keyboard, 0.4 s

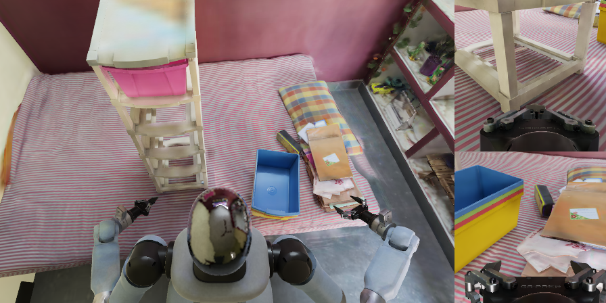R 577 1138 420, -38 57 73, 88 -2 48, 103. L -332 1240 465, 53 48 70, 80 -1 -60, 0. Camera 1313, 2 86 52, 100 -2 0

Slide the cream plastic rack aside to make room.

L> d88 f27 w21 i2 e2 l2
